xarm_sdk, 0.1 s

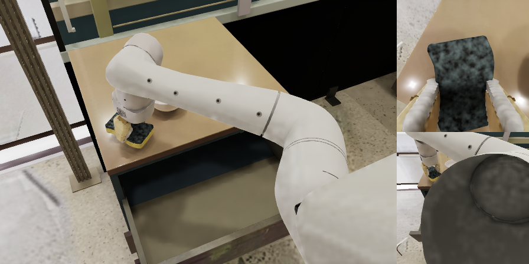R 736 147 300, 30 10 -95, 49 -87 6, 58. Camera 124 230 939, 61 -28 -74, -42 -91 0
arm.set_servo_cartesian([736.4, 147.1, 299.8, 176.3, -18.4, 30.7])
arm.set_gripper_position(302)

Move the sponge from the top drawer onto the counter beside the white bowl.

arm.set_servo_cartesian([738.1, 147.6, 292.1, 176.2, -17.3, 30.6])
arm.set_gripper_position(99)
